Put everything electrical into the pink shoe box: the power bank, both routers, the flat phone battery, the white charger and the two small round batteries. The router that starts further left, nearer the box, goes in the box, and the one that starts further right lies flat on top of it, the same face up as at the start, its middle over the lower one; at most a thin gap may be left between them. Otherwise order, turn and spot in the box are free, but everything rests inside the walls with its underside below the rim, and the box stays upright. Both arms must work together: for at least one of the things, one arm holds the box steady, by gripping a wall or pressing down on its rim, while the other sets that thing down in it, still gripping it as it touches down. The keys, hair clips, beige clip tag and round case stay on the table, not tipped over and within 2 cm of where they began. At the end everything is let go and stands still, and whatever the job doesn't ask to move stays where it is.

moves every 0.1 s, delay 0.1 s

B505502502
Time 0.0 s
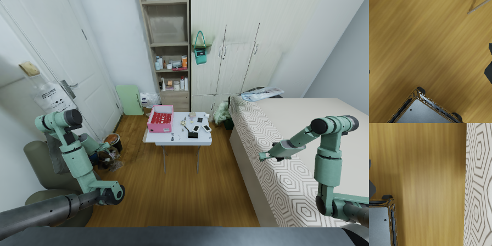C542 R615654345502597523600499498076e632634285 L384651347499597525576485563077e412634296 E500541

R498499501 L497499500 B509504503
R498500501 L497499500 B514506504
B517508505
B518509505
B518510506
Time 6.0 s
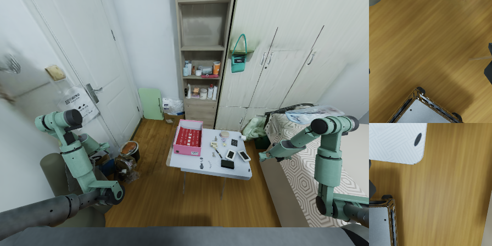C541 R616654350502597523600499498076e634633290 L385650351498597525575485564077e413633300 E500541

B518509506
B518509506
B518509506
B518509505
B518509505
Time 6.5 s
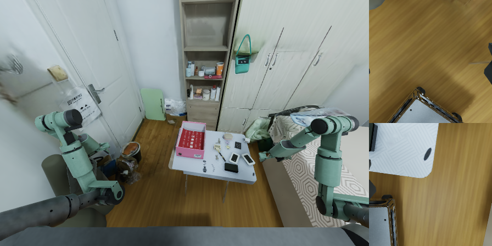C541 R612657344502597523600499499076e630636284 L381653345498597525575485564077e410636294 E500541

B519510506
B519510506
B519510506
B518509506
B518509505
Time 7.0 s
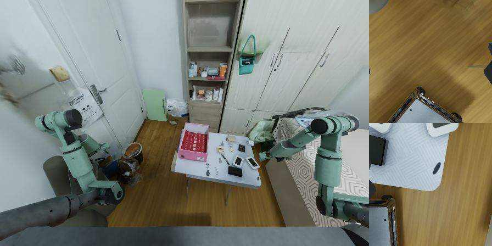C542 R611656345502597523600499498076e629636284 L380653347498597525576485564077e408636295 E500541

B518509505
B518509506
B518509506
B518509506
B518509506
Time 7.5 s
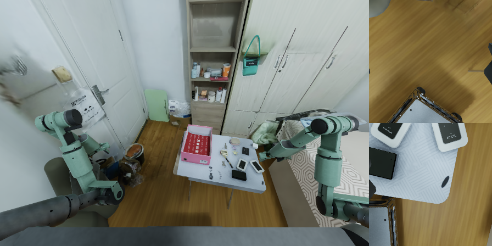C541 R613656347502597523600499497076e630635286 L382652351499597525576485563077e410635300 E500541

B518509506
B518509506
B518509505
B518509505
B519509506
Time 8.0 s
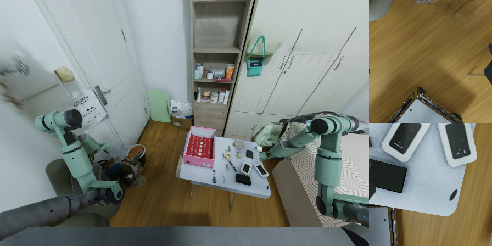C541 R615659350502597523600499498076e633639290 L384656352498597525576485564077e412638300 E500541

B519509506
B519509506
B518509506
B518509506
B518509506
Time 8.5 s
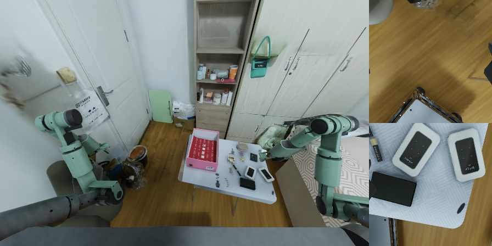C542 R614655349502597523600499498076e632635289 L383652352499597525576485563077e411635300 E500541

B518509505
B518509505
B518509506
B518509506
B518509506
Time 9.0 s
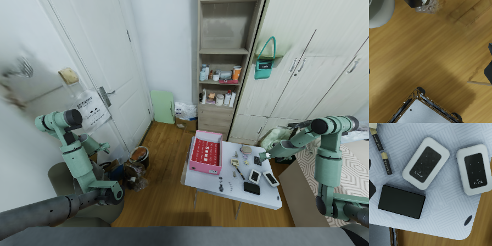C541 R616655346502597523600499498076e634634285 L385651348499597525576485563077e413634297 E500541

B518509506
B518509506
B519509506
B519509505
B519509505
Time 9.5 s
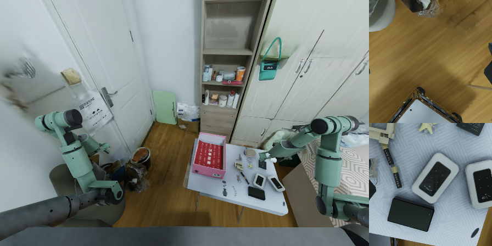C542 R617652347502597523600499498076e634631287 L385648350499597525576485563077e414631298 E500541

B518509506
B518509506
B518509506
B514507504
B509505503
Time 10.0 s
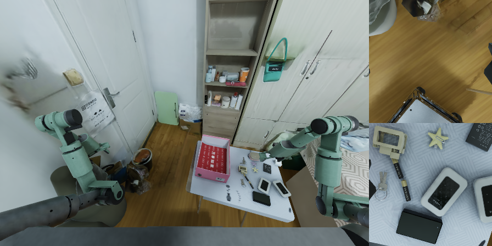C541 R615654347502597523600499498076e632633286 L383650348498597525576485564077e412633297 E500541

B505503501
hold
hold
E312571
E312571
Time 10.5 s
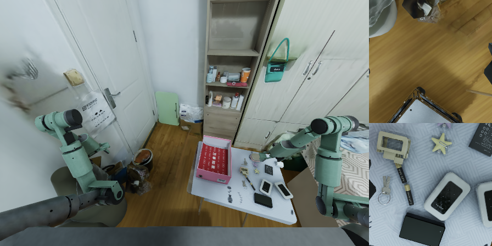C541 R616654348502597523600499498076e633634287 L385651351499597525576485563077e413633299 E492544

E355528
E425502
E480501
hold
hold
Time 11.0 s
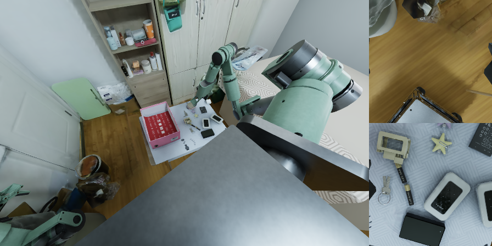C555 R524651393487597519581499559076e575630356 L339647255483597519522485596077e394630231 E462555

R502502499500501500500 L507500506500503501465
R504505499499502499500 L514500511500506501465
R506507498499504499500 L523501517500510501473
R507508498499505499500 L528501522500514502493
R508510497498506499500e511501498 L536501528500519503506e517506490
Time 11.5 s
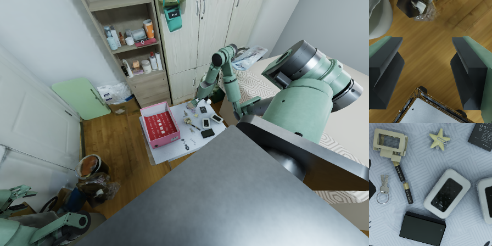C555 R526653393489598519583499556076e576631355 L346647260484596521532485593036e398631231 E462555

R509511497497507499500e512500498 L542502532500523504500e515507486
R511512496497508498500 L545502534500529505500
R511513496497510498500 L547502535501531505500
R512515496496512498500 L548502536502532505500
R513516495495514498500 L546502534503532505500e496506485
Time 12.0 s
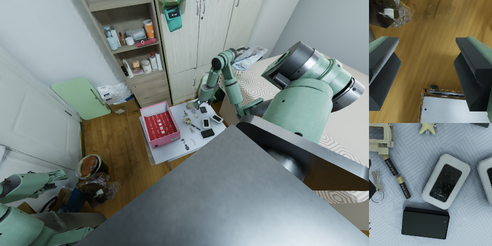C555 R531659391494599515591499542076e580632352 L369647278488595530574489566040e407633227 E462555

R512516495495514499500e508503493 L543502532504531504500e486506485
R512516495495513499500e509502493 L542502531503533504500
R512517496495512499500 L541501531504532503500
R511519496495514499500 L541501532505532503500e480500496
R508519497495513499500 L542501531505531502500e471498497
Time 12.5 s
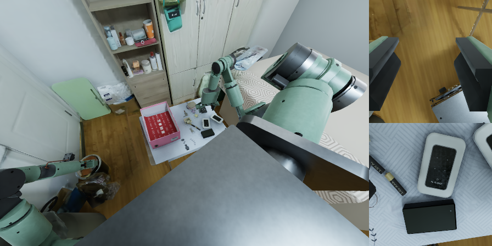C555 R538669388500600506599500515076e582634346 L395648298505591541600493503040e403634223 E462555

R506518497496511500500 L540502530505531502500
R504517498497509500500 L542501533506532501500
R503516498497507500500 L544501533506532500500e473489513
R501514499498505500500 L545500534505532499500e468485518
R501513499 L545501535505532499500
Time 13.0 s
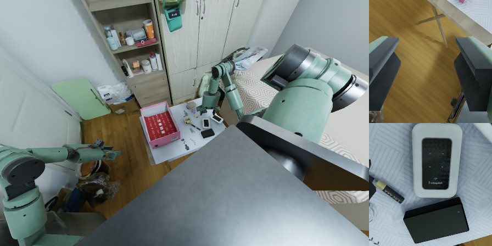C555 R540676388500600500600500500076e582636341 L416649313527587541587496451040e393631227 E462555

R501512500 L548500537505530498500
R500510500 L549501537505529497500e486474535
R500508499 L546504533504524497500e487474532
R500506499 L540508528502520497500
R500503500 L534511521501515498500
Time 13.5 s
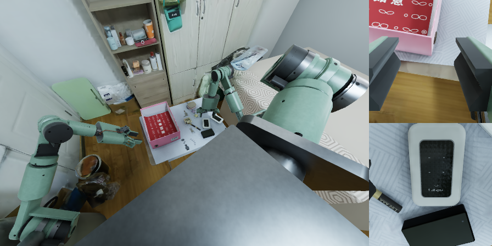C555 R540682388500600500600500498076e583637338 L441651331549583528550499414040e386620242 E462555

L529510516501509499500
L520510511501504499500e496490510
L514509507e490492505
L506506502
L501502501
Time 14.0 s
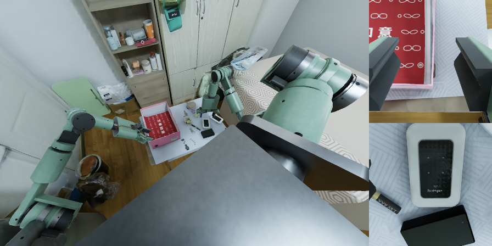C555 R540682388500600500600500498076e583637338 L453656337553581523539500408040e387614249 E462555

hold
hold
R501507495 L504509500500500500485
R502514489 L508517501500501501485
R502520489 L508523501500501501490
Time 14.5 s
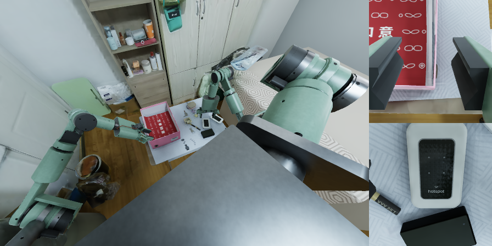C555 R541685386500600500600500499076e584638335 L453660338553582523539500408022e387614249 E462555

R501525492 L507527501e495501497
R501524495 L503526500e490499497
R501520498 L500521500
R500514499 L499516500
R500510499 L500511499
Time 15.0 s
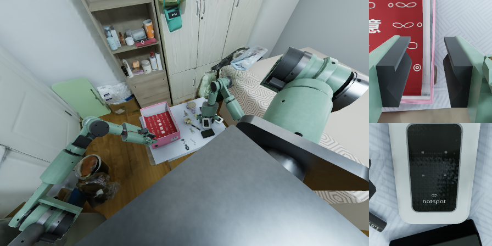C555 R541695383500600500600500498076e586639329 L456671338553582522539500408024e386615247 E462555

R500506500 L500506500e493497501
L499502500e493496502
hold
hold
hold
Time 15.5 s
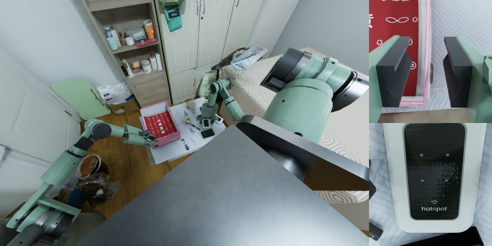C555 R541697383500600500600500498076e586639328 L456673337553582522538500408024e385615247 E462555

hold
R500500500500500500495 L500501500500500500495
R500500500500500500495 L500501500500500500495
R500500500500500500495 L500500500500500500492
R500500500500500500492 L500500500500500500492e490494503
R500500500500500500492 L500501500500500500492e489492503
R500500501500500500492 L499501501500500500494
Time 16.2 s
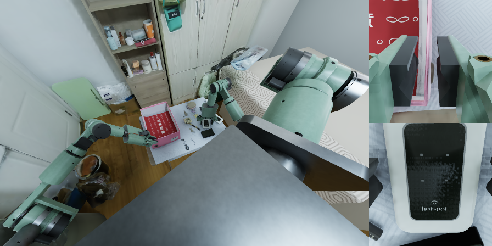C555 R541697383500600500600500498067e586639328 L456674338553582522539500408011e384614247 E462555

R500500501500500500492 L500500500500500500495
R500500500500500500492 L501500499500500500495
R500500500500500500492
R500500500500500500492
R500500500500500500495
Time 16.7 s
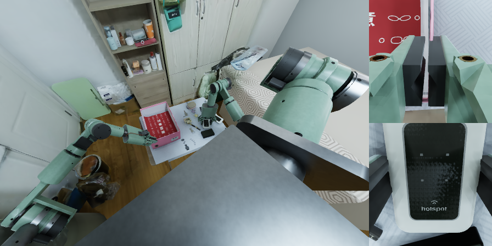C555 R541697383500600500600500499054e586639328 L456673338553582522539500408003e383613248 E462555

R500500500500500500495 L500500500500500500506
R500493500500500500506
R500486500
R498477501500499500500
R496470501500498500500
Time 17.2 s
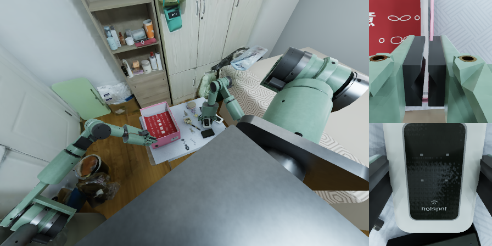C555 R541692383501600499600499499054e584638332 L456673338553582522539500408003e382613248 E462555

R485466502500490501500
R475463503500482501500
R460466504500474500500
R450471505501469500500
R447474505501467501500
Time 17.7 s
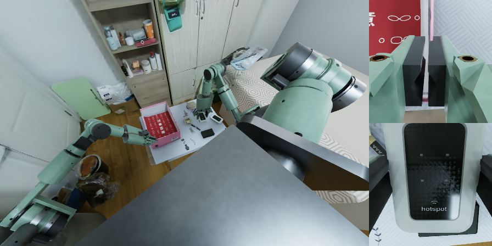C555 R525674385500600500593500536054e574634347 L456673338553582522539500408003e382613248 E462555

R449475505500466501500
R450476505500466500500
R452477505501466500500
R452479504501466501500
R452481504500467501500
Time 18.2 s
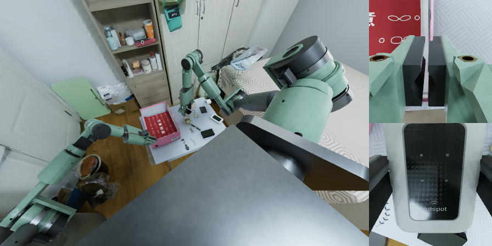C555 R499663386500600499552500585054e555624363 L456673338553582522539500408003e382613248 E462555

R450484504500466500500
R448485504500466500500
R446490504500467500500
R444494504501468501500
R450505503501474501500
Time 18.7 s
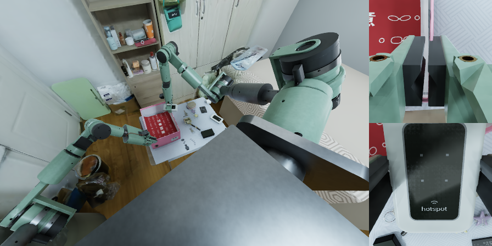C555 R471657389500600499490501599054e537613371 L456673338553582522539500408003e382613248 E462555

R458514503500478500500
R473527501500482500500
R484537500500486500500
R493538499500493500500
R498534499
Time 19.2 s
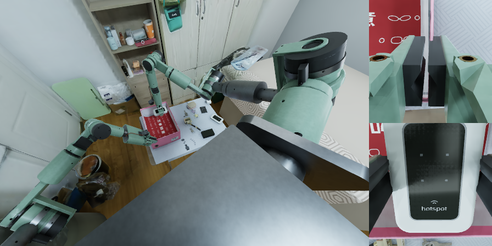C555 R458672390500600500461500592054e529609370 L456673338553582522539500408003e382613248 E462555

R500526499
R501520499
R500509500
R500502500e497502495
Re497502495
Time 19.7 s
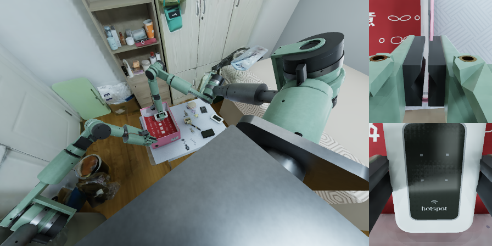C555 R458680390500600500461500592054e530612368 L456673338553582522539500408003e382613248 E462555

hold
hold
hold
R499506500500500499508
R499512499
R500516498
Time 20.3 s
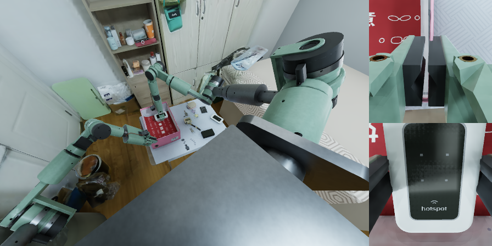C555 R458683389501600499462501592054e530613366 L456673338553582522539500408003e382613248 E462555

R500518499
R500517499
R500514499
R500512500
R500510500
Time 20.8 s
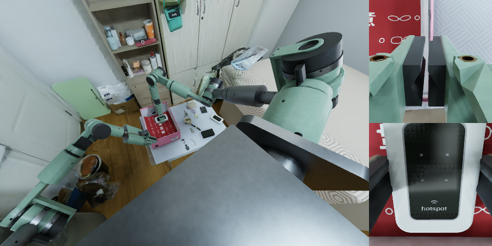C555 R458690389501600499461501592054e530615365 L456673338553582522539500408003e382613248 E462555

R500507500
R500506499
R500503500
hold
hold
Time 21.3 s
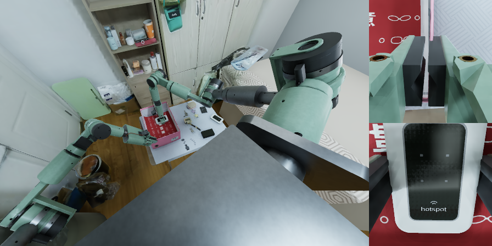C555 R458692389500600499461501592054e530615364 L456673338553582522539500408003e382613248 E462555

hold
R500501500500499500517
R500500500500499500517
R500491499500500500514
R500482500500500500505
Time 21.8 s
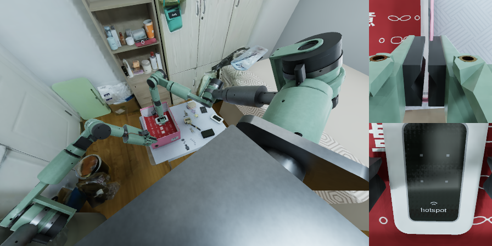C555 R458692389501600499460501592070e530614365 L456673338553582522539500408003e382613248 E462555

R500471500
R500461501
R503456501
R507454502
R520464503500503500500
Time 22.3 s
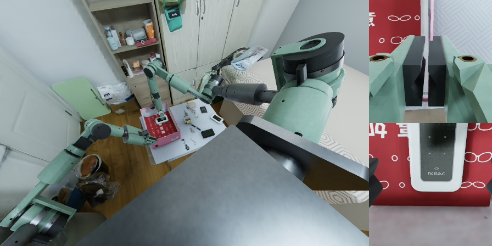C555 R460672389501600499461501592070e531612368 L456673338553582522539500408003e382613248 E462555

R531474504500507500500
R544487504500511500500e530515501
R555496505500514500500e540521498
R560502506500517500500
R565504507500520500500
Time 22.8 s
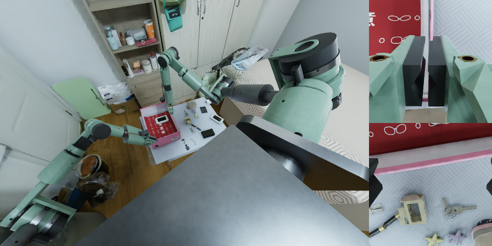C555 R480664391500600499479501598070e544616370 L456673338553582522539500408003e382613248 E462555

R565505506500521500500
R567506506500522499500
R567507505500522499500
R567507505500523500500
R566507506500522500500
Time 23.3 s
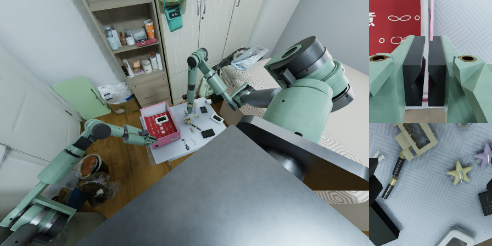C555 R514667394500600500521500598070e571624366 L456673338553582522539500408003e382613248 E462555

R566507506500522499500
R564507505500520499500
R563507504500518500500
R553509504500515500500
R544511503500511500500
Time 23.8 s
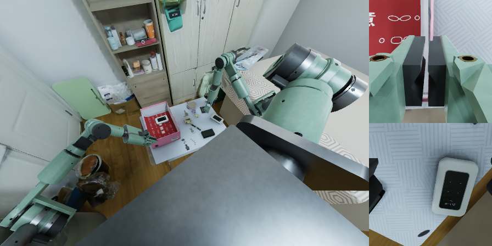C555 R551671397501600500558500581070e597627355 L456673338553582522539500408003e382613248 E462555

R529520502500508500500
R519528501500507499500
R508525499499504500500
R502519499
R500510500
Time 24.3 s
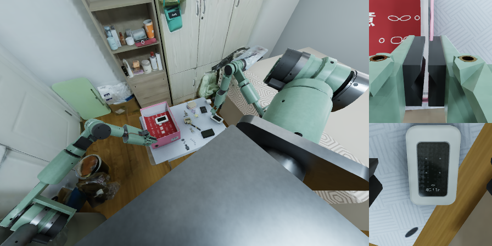C555 R559681398500600500566500575070e606628347 L456673338553582522539500408003e382613248 E462555

R500503499
hold
hold
R505506496
R510511492
R510519492
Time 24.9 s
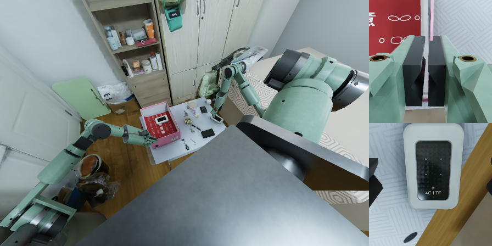C555 R560684397500600499566500575070e607628345 L456673338553582522539500408003e382613248 E462555

R507524494
R504523496
R501520498
R500515499
R500511499
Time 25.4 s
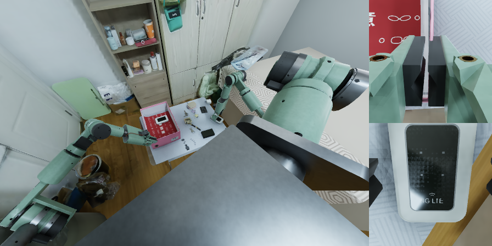C555 R563695395500600500566500575070e610630338 L456673338553582522539500408003e382613248 E462555

R500505500
hold
hold
hold
R500500500501500500495
R499500500501500500495
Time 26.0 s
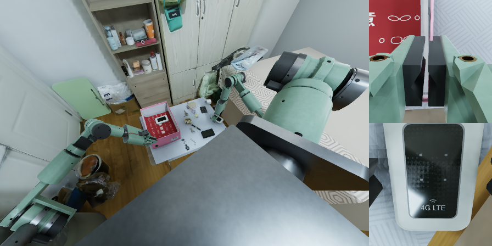C555 R563696395500600500566500575070e610630337 L456673338553582522539500408003e382613248 E462555

R499501499500500500495
R500500499500500500492
R500500499500500500492
R499500500500500500492
R499500500500500500492
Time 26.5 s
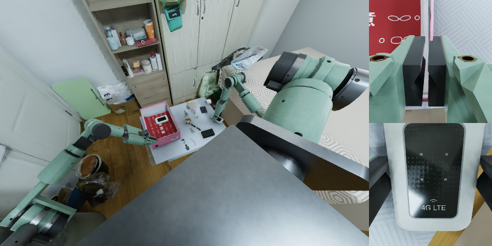C555 R563696394500600500566500575055e610630337 L456673338553582522539500408003e382613248 E462555

R500501499500500500492
R500500500500500500492
R500500500500500500495
R500494500500500500495
R500487500500500500506
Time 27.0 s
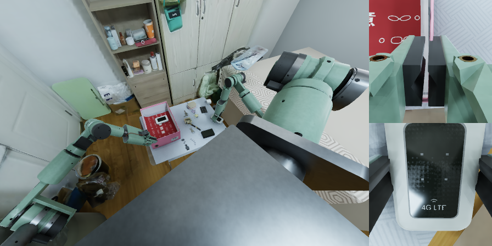C555 R563696394501600500566500575054e609630337 L456673338553582522539500408003e382613248 E462555

R498479500
R497472500500501500500
R487468500501508500500
R478467500500513500500
R463473500500517500500
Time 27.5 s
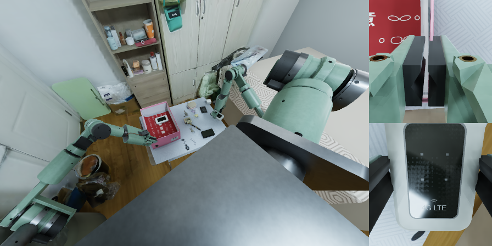C555 R558681394501600499574500568054e602630343 L456673338553582522539500408003e382613248 E462555

R453479498500521500500
R442480497501525501500
R439480498501529501500
R438480497500531501500
R440481497500532500500
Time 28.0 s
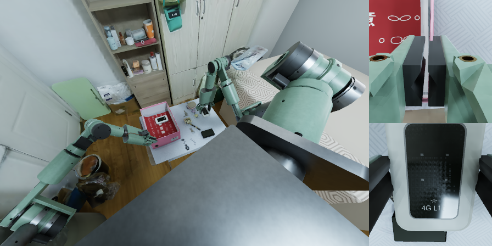C555 R533672393501600500596499528054e575633349 L456673338553582522539500408003e382613248 E462555

R442482497500531500500
R442481497500531501500
R444482497500532501500
R442483497500532500500
R441484497500532500500
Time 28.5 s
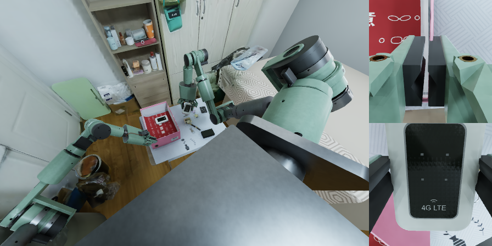C555 R500662391501600499592499460054e537627347 L456673338553582522539500408003e382613248 E462555

R439485496501531501500
R439489496501529501500
R439493496500528500500
R446501497500523500500
R453508497500518500500e478482496
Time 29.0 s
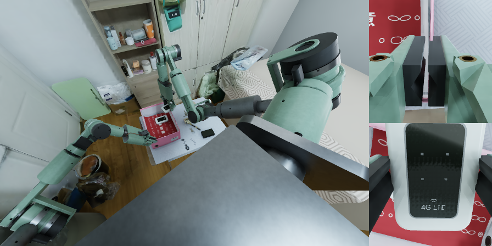C555 R469658389501600500558499418054e513615341 L456673338553582522539500408003e382613248 E462555

R466521497500516500500e492493498
R477530499500513501500
R488531500500508501500
R496531499500503500500
R500524499
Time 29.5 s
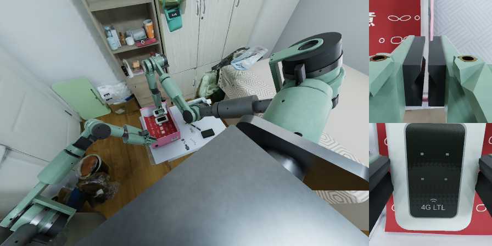C555 R458672389500600500540500408054e509613339 L456673338553582522539500408003e382613248 E462555

R501518499e511508506
R500509499e509505507
R501503501
hold
hold
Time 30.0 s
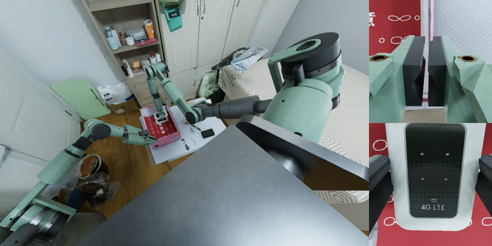C555 R458677388501600499540499408054e512615339 L456673338553582522539500408003e382613248 E462555

R500508501500500500508
R501516501
R501519500500499500500
R501519500
R501516500e509506505
R501514500e509505507
